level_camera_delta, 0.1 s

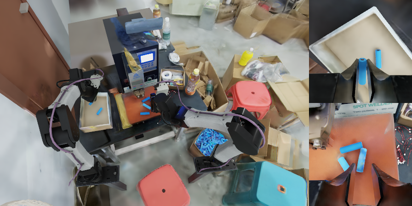R -17 735 470, -38 40 83, 92 16 35, 28. L -372 788 531, 13 85 51, 86 16 -48, 13. Camera 887, -2 85 53, 100 2 0

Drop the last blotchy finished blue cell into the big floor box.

R498510503500512498501 L500523500499500500487
